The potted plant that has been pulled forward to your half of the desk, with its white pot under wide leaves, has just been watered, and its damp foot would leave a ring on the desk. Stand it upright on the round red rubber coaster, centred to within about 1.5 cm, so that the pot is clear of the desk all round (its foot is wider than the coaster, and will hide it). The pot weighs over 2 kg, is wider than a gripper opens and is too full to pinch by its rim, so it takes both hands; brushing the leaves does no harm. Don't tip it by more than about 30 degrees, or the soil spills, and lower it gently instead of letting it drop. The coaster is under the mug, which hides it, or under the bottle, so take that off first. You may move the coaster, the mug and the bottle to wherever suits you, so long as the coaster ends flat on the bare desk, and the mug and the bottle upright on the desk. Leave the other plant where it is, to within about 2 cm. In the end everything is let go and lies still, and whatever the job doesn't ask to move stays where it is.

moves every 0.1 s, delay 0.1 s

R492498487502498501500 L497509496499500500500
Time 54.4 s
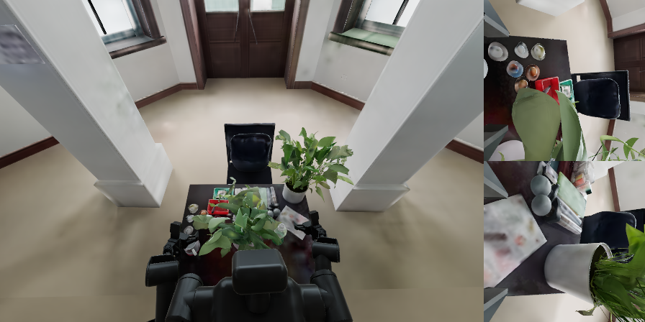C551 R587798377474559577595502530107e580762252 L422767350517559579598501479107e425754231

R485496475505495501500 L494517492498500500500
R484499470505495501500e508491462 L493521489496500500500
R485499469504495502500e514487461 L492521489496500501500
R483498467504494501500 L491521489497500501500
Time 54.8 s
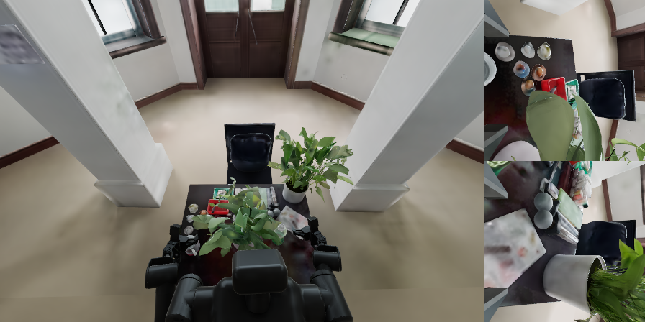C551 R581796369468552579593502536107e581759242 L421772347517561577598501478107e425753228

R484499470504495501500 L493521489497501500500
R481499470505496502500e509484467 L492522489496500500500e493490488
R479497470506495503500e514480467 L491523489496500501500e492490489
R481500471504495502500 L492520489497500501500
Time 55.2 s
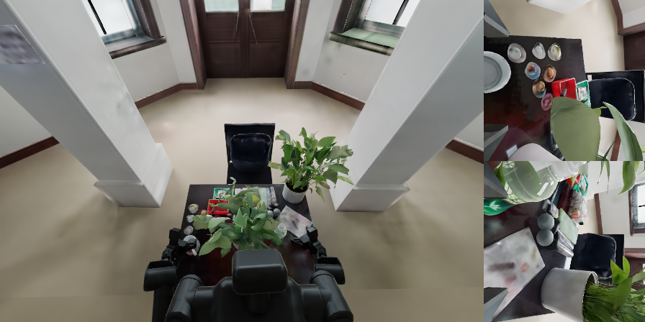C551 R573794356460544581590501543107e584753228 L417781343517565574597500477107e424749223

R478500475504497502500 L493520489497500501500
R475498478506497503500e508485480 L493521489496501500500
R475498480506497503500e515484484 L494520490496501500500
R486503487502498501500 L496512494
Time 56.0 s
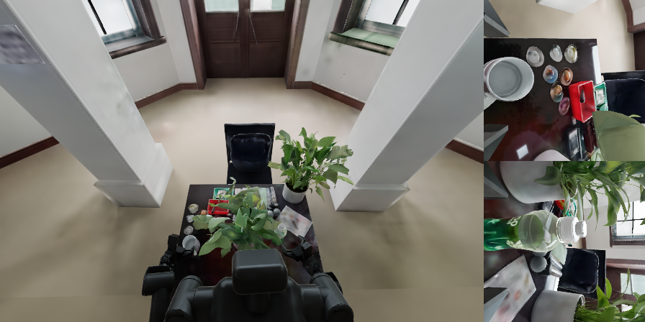C551 R560792345454531583588501548107e588746218 L414792338517569571597500476107e423746219

R490501494501500501500 L497507496
R492499496502500501500 L498506496
R493499497e510496501 L499505497498500500500
R494501497502500501500e513496502 L499505497
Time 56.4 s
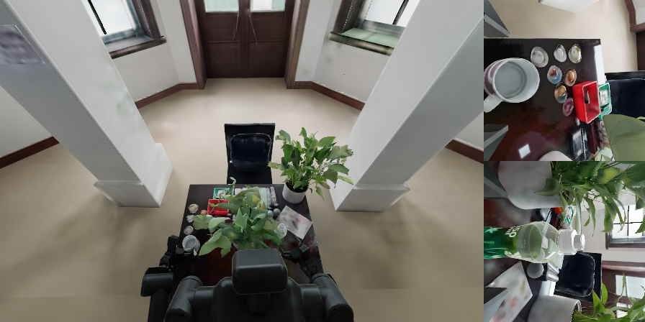C551 R557792343453528584588501548107e590744217 L413794336517570570597500476107e422745218

R493501496 L499504498
R493501496 L499504498
R496499498 L499503498
R498499499 L500503498
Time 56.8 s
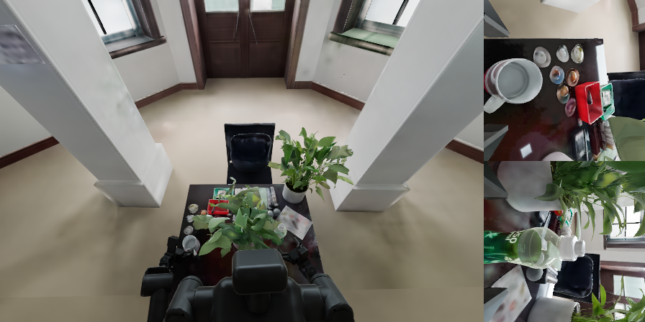C551 R554792342453527584587500549107e592744218 L412795336517570569597500476107e421745218

Re505499502
Re505499502
hold
hold
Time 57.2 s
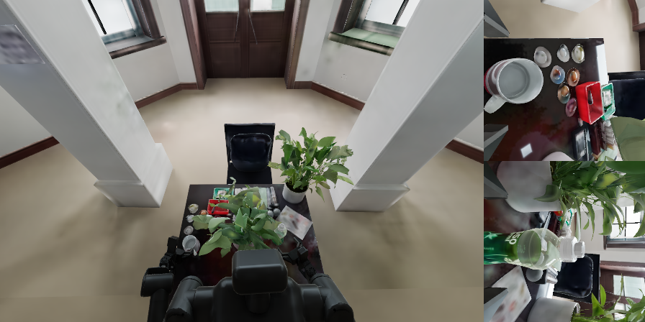C551 R554792342453527584587500549107e593743218 L412796336517570569597500476107e422745218

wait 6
R503506506501500500500 L502508507
R506511511 L504517514
R499512520 L505519519
R490508525 L505519519
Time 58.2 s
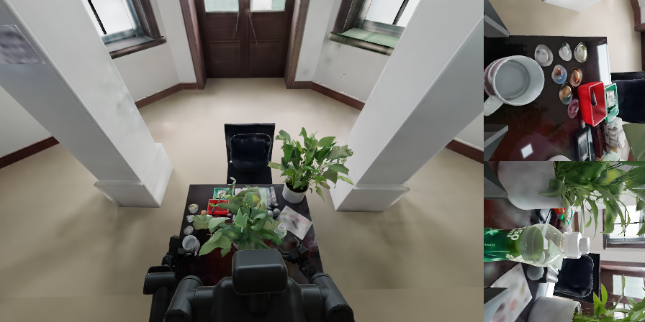C551 R555795345453526584587500549107e593745221 L413801338517571569597500476107e422746220

R486506526 L505517517
R487506524 L504515516
R493504514e504507515 L502507511
R495503512e506504513 L502506510
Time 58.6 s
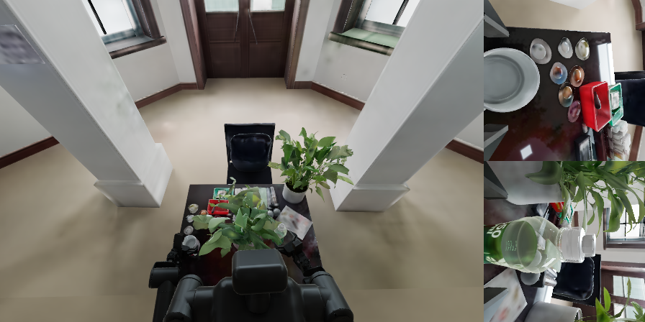C551 R550797353453526584587500549107e591751228 L415808344517571568597499476107e421750226

R494504512 L502508511
R494502510 L502505508
R498501505500500500460 L500500504500500501460
R500502502500500500460 L499498502500500501460
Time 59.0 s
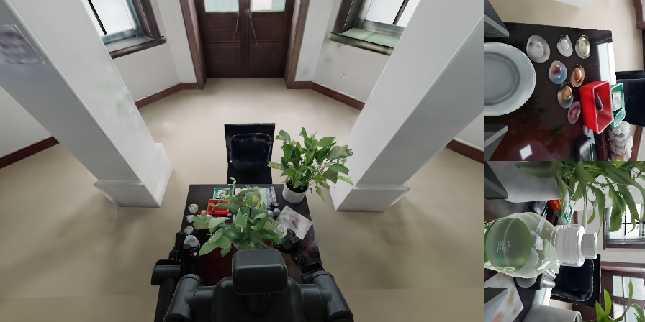C551 R548798357453526584587500549103e592753232 L415811346517571568597499476102e421751229

R500501501500500500460 L500498502500500500462
R500500501500500500460 L501498502500500500472
R500500501500500500474 L501498502501500500472
R500500501500500500474 L501498502501500500472
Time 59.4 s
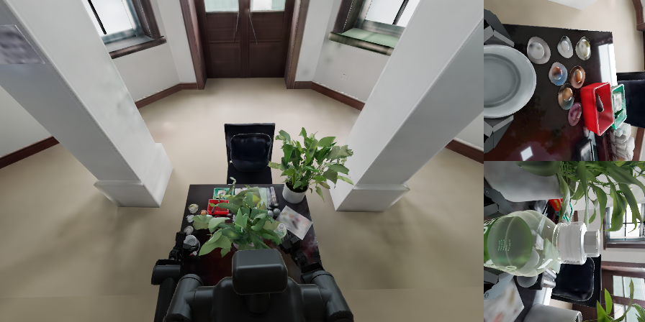C551 R549799357453526584587500549066e592753232 L415811347516571568597500477089e421751229

R500500501500500500474 L500499502
hold
R500487500 L499486501
R500475500 L500474501
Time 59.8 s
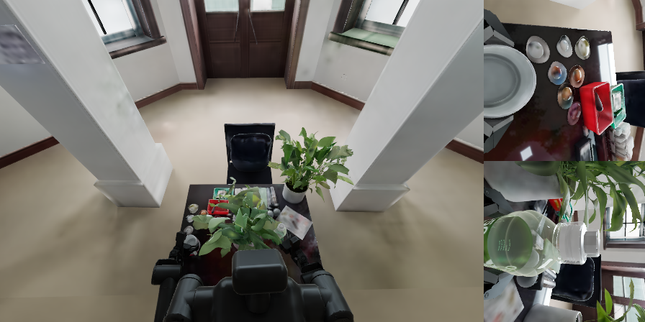C551 R548798357453526584587500549066e592753232 L415810347517571568597500477089e421751229

R501480500 L499479502
R502493500 L498493500
L498501498
hold
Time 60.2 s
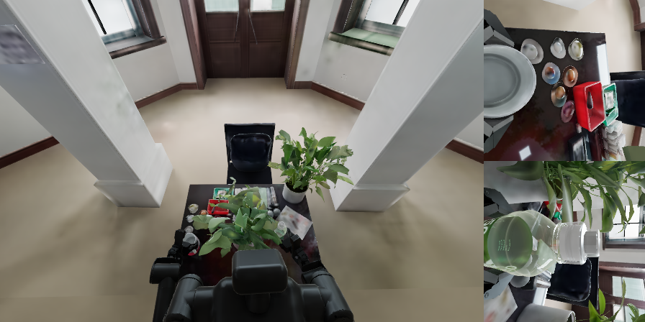C551 R548793357452526584587500549066e593751231 L416804347517571569597500477089e420750228

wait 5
R500500501 L506500492500504500490
R501500503 L511500484500508500490
R501500505 L516501475499511500490
R502501508500499500490 L518502470499513500490
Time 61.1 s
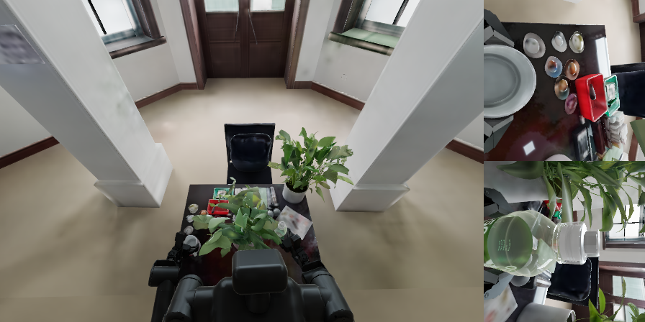C551 R549792358453526584587500549066e593752231 L418804343522571567595500469089e419748225

R502501508 L517502471500512500490
R503501510501498500490 L517503470500511500490
R503501512 L519502469499513500490
R504500513 L518502471499512501490
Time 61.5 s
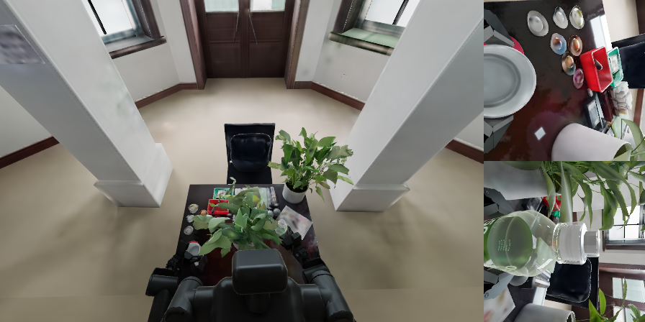C551 R550793361451526583586500551066e594753235 L427805330536570561587499450089e416739216

R503500512500498500490 L517502471500512501490
R503501512 L520502468499513500490
R504501512 L519503470499511500490
R503501511500499500490 L519502471499512500490
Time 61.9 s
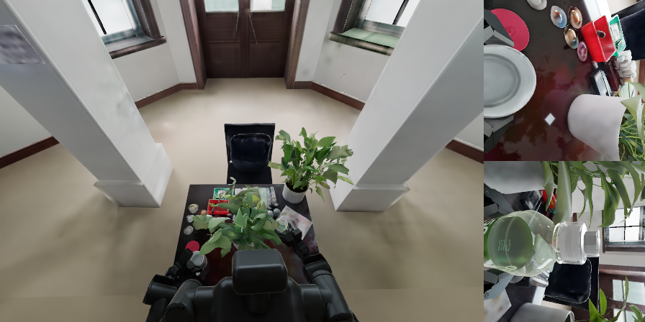C551 R551793365450526582585500552066e594754239 L433805320544571555578501438089e414733210

R502502510 L521502469499513499490
R502502509500498500490 L519502471499512499490
R501503508 L519503470499512500490
R502503508 L519503468499513500490
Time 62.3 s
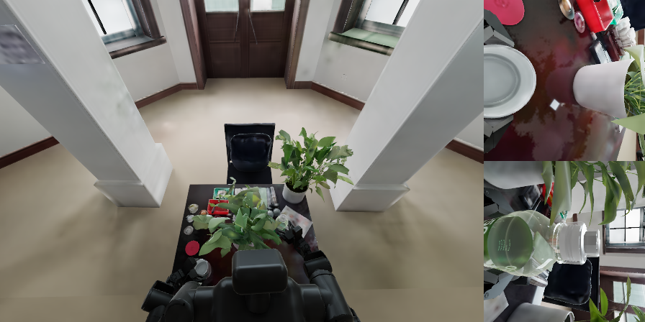C551 R552794369448526582585500553066e595755242 L441805309553571547566500425089e412726207

R500502506 L519503470499512499490
R499502505 L515504475499509500490
R499503504501498500490 L513504479499508500490
R499502503 L512504482499507499490
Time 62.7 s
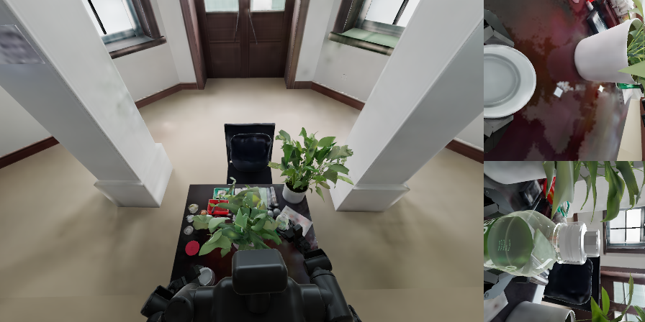C551 R553796371448526581584500554066e595756245 L448806297560571536551500414089e410721205

R499502503 L509504486500505499490
R498501502 L505503491
R498502501 L504505494499502500490
R498502501 L504506495
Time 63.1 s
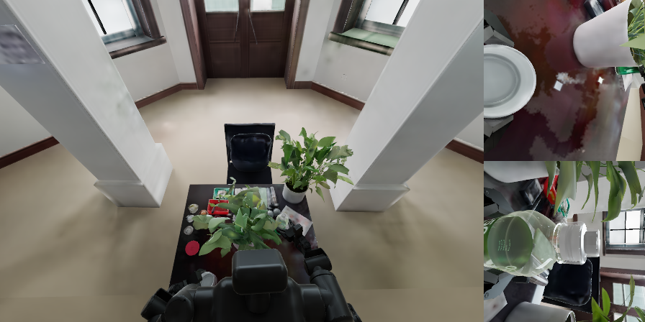C551 R553796372447526581584500555066e595756246 L451807294562571533547500412089e409720205

R498502501 L504506496500502500490
R498502501 L503505497
R498502501 L503505497
R498501501 L503503498
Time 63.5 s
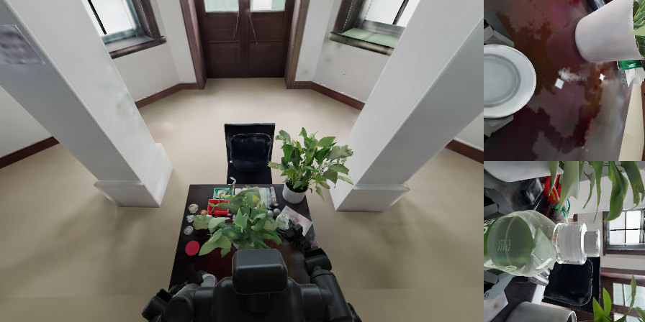C551 R553798372447526581584500555066e595756247 L451809292563571532545500411089e409720205

R497502501 L502503500
R497504500 L501504501
R497503500500500501540 L501503501500501500518
R498501500500500501540 L501501501500501500518
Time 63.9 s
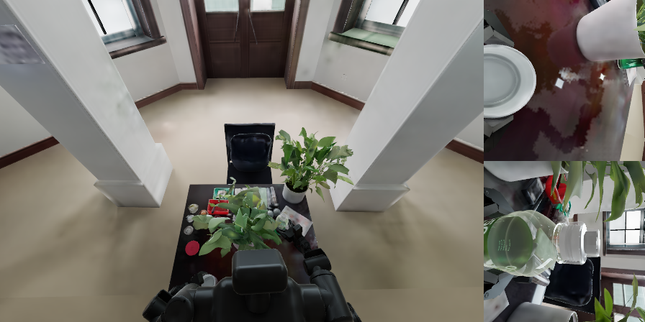C551 R553798372447526581584500555068e594756247 L452811291563571531545500411089e409721206

R498501500500499500535 L501500501500500500515
R498501500500499500516 L501501499500500500505
hold
hold
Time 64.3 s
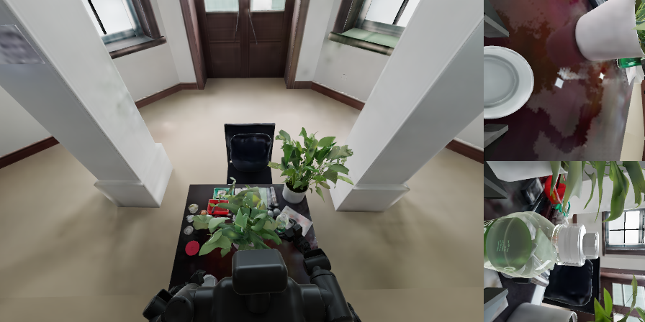C551 R553798372447525581584500555107e594756247 L452810292563571531544500410106e409720206

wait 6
R506496489 L493487497
R513491478 L487474494
R514493479 L487476494
R507495476500498500500 L484478498
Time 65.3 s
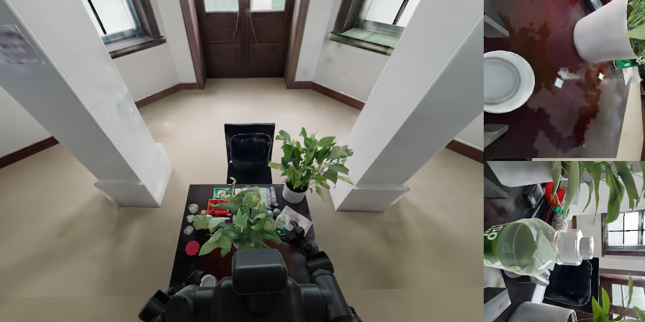C551 R555796368446525581583500555107e596754243 L449805290563571531544500410106e409716204

R502494470501495501500 L480474503500499500500
R503498479500497500500 L486483503
R497500481501496501500 L484492511
R489499475502493502500 L479494520500499500500
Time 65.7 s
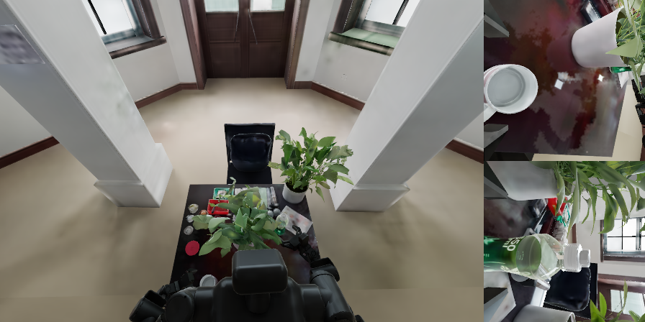C551 R556794359442523578580500560107e599751236 L443797291563571532545500411106e408712203

R490503475501493501500 L478495523500498501500
R487504475501492501500 L480500524
R483504474502491502500 L480505528501499500500
R482505474501492502500 L480505528501498500500
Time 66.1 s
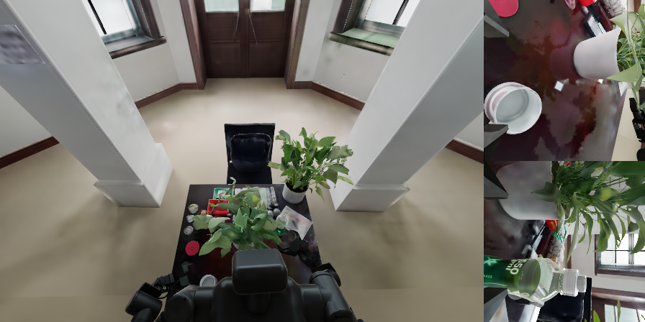C551 R549794348431518570571499570107e600749233 L434797302562571533547500412106e403716209

R482505479501491502500 L483509527
R480504481501490502500 L483513528
R482504485501491502500 L484513528500499500500
R481503490501491502500 L485513528
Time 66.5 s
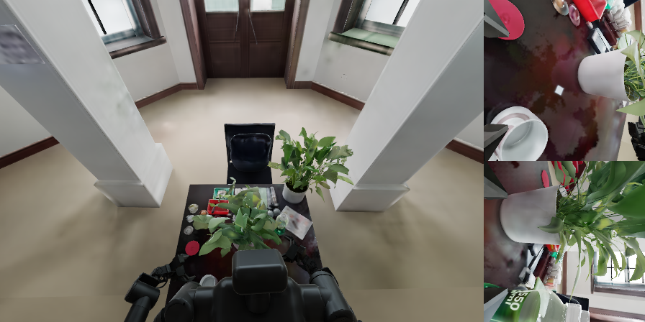C551 R542795340423515562563500578107e600749233 L427801311562571534549500413106e399722217

R479503495501490501500 L484514529
R479502498502491501500 L485513528500499500500
R479502503501491501500e492510516 L485513528
R478503507500490501500 L485513528
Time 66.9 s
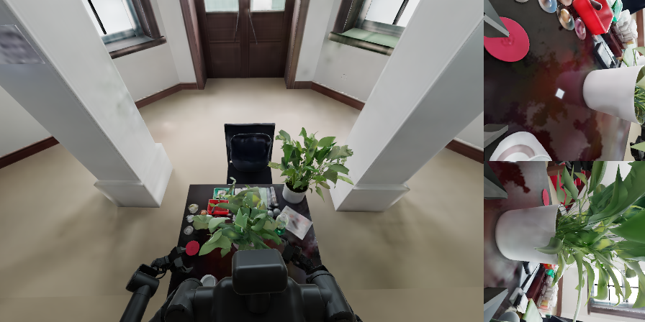C551 R534797337415513551551500586107e599751237 L421807322561571535550499414106e396728227

R480501511501492502500 L485512527501499500500
R488501508501495501500 L491507518
R490501508500496500500 L494505513
R489502509500495500500 L493506513
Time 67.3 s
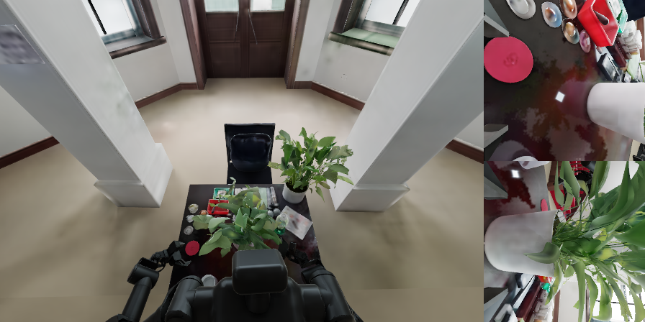C551 R527797340410511541542500591107e596755244 L416811330561571536551500414106e395732236

R489501510500496501500 L492506514
R491501508500497501500 L494504511
R493501506500497500500 L496503509
R494500505 L496502507500499500500
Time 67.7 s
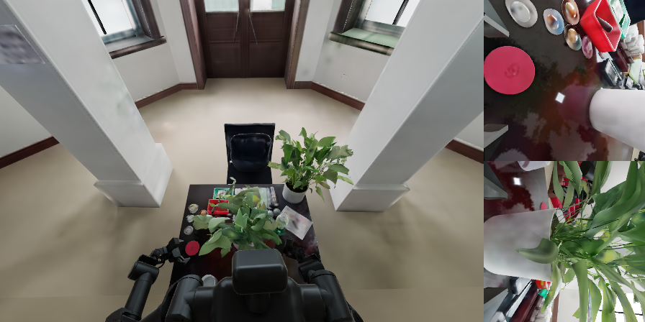C551 R523798343407511536536500593107e594757250 L413814335561571536551500414106e395735241

R495500505500498500500 L497502506
R495501504 L497502505
R496501505500498500500 L497503505
R495501504 L497502506
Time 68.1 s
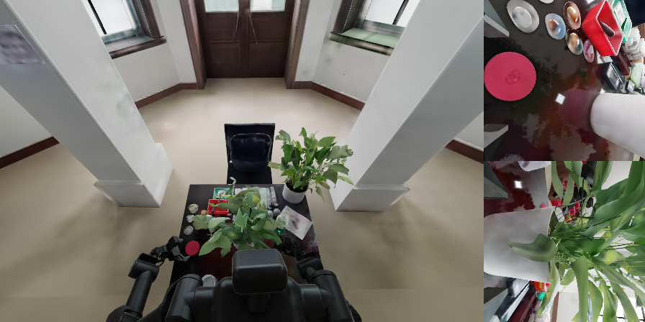C551 R521798345406511533533500594107e593758253 L411815337560571537552500415106e395736244

R497500503 L499501504
hold
hold
hold
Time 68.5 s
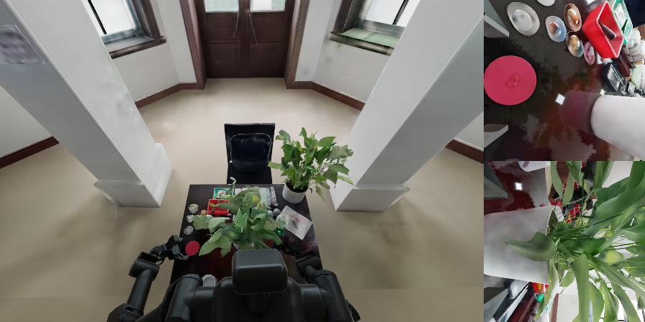C551 R520798345406511532532500595107e593758254 L411815339560571537552500415106e396737246

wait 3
L508511505
L517521510
L522524513
L519521513
L513514509
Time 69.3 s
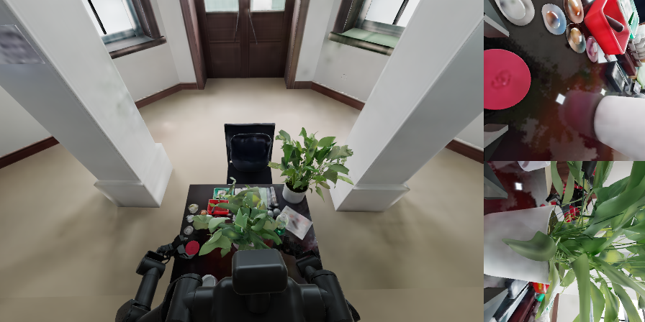C551 R520798345406511532532500595107e593758254 L418824342560571536552500415106e400742250

L505508504500500500493
L499506501500500500493
L497503499500500500486
L496501498500500500490
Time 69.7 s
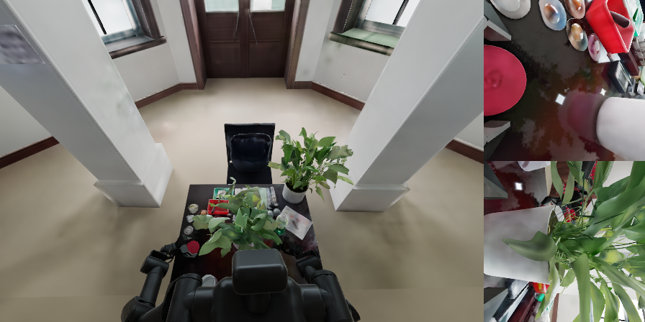C551 R520798345406511532532500595107e593758254 L419827343561571537552500414099e401744252

L497500499500500500478
L498501499500499500482
L498502499500499501487
L498502499499499501487
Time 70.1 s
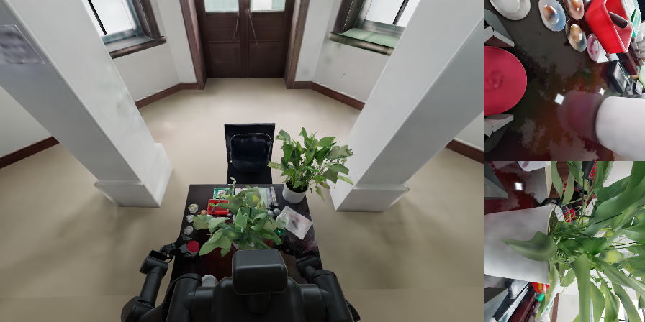C551 R520798345406511532532500595107e593758254 L419826344561570537551500414089e401744252

L499502498499500501487
L498488498
L498474498
L499479500
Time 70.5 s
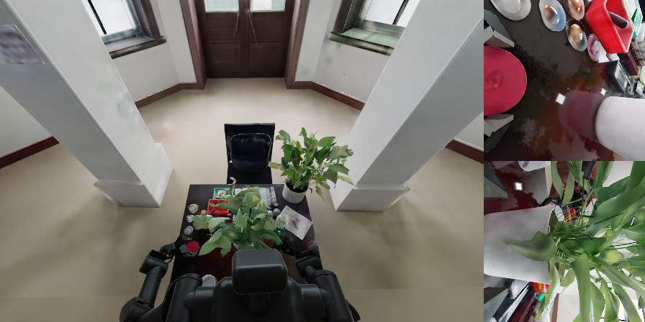C551 R520798345406511532532500595107e593758254 L418822343560571537552500415089e400743251

L500493499
hold
hold
hold
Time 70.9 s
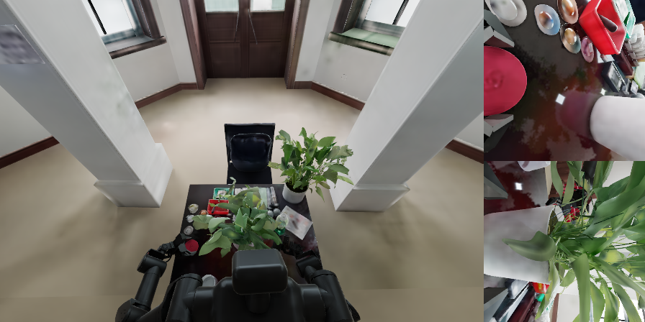C551 R520798345406511532532500595107e593758254 L418820343560571536552500414089e399741249

hold
L509500497500502500490
L518500494500504500490
L528501491500506500490
L534502489500507500490
L535502489500508499490
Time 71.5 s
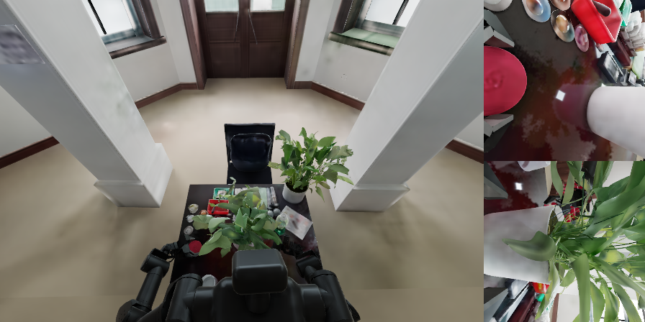C551 R520798345406511532532500595107e593758254 L426820341562571533546500411089e399741247

L535502489500508499490
L536502489500508500490
L535501489500507500490
L535501489500507500490
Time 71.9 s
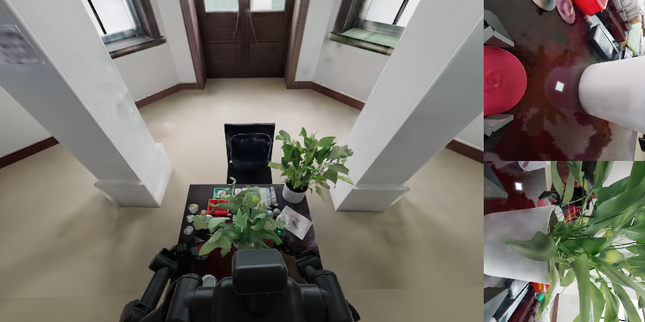C551 R520798345406511532532500595107e593758254 L440820337566571526536500407089e400742246

L536501489500508500490
L535501490500508499490
L535500491500508499490
L536500490500508500490
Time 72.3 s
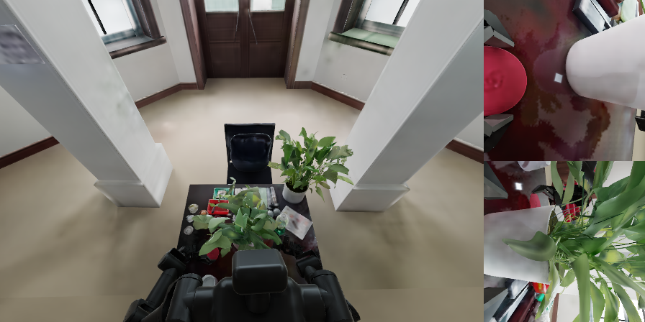C551 R520798345406511532532500595107e593758254 L455821331568571517525500403089e403744247

L535500491500508500490
L531500492500507499490
L526500494501506499490
L522501495501505500490
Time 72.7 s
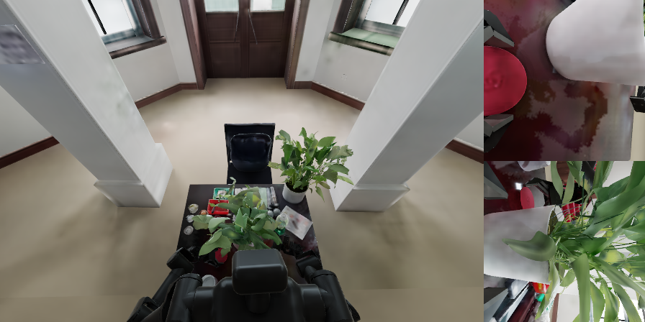C551 R520798345406511532532500595107e593758254 L466822328570571511516499401089e405747248

L518501496500504500490
L515500497
L510502499501502500490
L507504499
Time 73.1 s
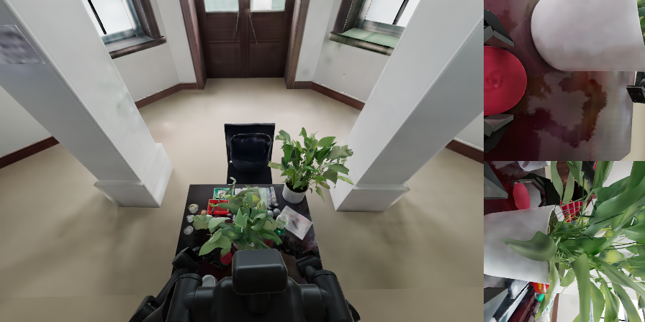C551 R520798345406511532532500595107e593758254 L473822326570571508511499401089e407748249

L505505500
L505505500500501500490
L505505500
L503503501
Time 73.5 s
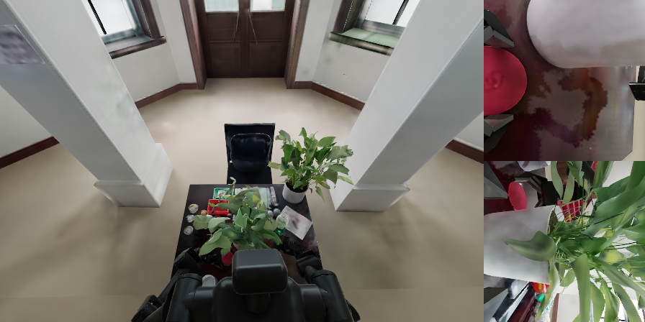C551 R520798345406511532532500595107e593758254 L475825326570571507510500401089e408749249

L502503501
L501504501
L501503501500501500519
L501501501500501500519
